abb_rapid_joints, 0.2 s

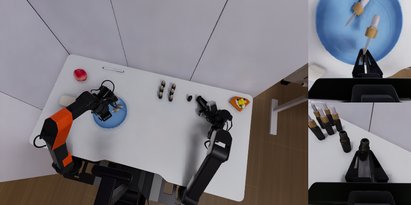R joints -11 137 -58 -63 52 -14, 524 -299 26, 73 66 -20, 67 -74 0, 21. L joints -25 113 -89 59 0 16, 310 193 58, 4 -4 -100, -64 -77 1, 5. Camera 131 -117 1021, 30 7 -95, 23 -97 0
T_ROB_R: MoveAbsJ [-11.5,136.6,-58.4,-63.5,51.9,-13.6], vmax, fine, tool0;
T_ROB_R: g_MoveTo 21.4;
T_ROB_L: MoveAbsJ [-24.8,112.9,-89.2,59.1,0.2,16.4], vmax, fine, tool0;
T_ROB_L: g_MoveTo 5.0;

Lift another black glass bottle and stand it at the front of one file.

T_ROB_R: MoveAbsJ [-11.6,136.4,-58.9,-62.9,52.0,-13.6], vmax, fine, tool0;
T_ROB_R: g_MoveTo 0.0;
T_ROB_L: MoveAbsJ [-26.1,110.3,-86.8,54.6,0.5,16.1], vmax, fine, tool0;
T_ROB_L: g_MoveTo 0.0;
